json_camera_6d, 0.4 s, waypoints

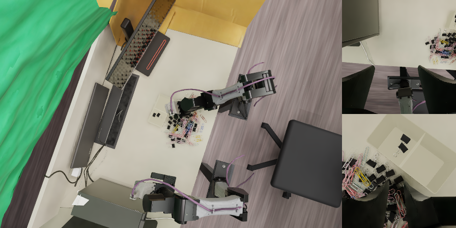R 16 -5 1421, -75 27 60, -26 -96 11, 28. L -41 301 1134, -44 -5 89, 25 -97 6, 87. Camera 1461, 0 -6 -100
{"right": {"position": [0.016, -0.005, 1.421], "rotation": [-0.605, 0.070, -0.793, -0.258, -0.960, 0.112], "gripper": 0.028}, "left": {"position": [-0.041, 0.301, 1.134], "rotation": [-0.861, -0.251, -0.443, 0.248, -0.967, 0.064], "gripper": 0.087}}

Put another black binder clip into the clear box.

{"right": {"position": [0.007, -0.004, 1.445], "rotation": [-0.611, 0.078, -0.787, -0.250, -0.963, 0.099], "gripper": 0.028}, "left": {"position": [-0.041, 0.301, 1.134], "rotation": [-0.860, -0.251, -0.444, 0.249, -0.966, 0.064], "gripper": 0.087}}
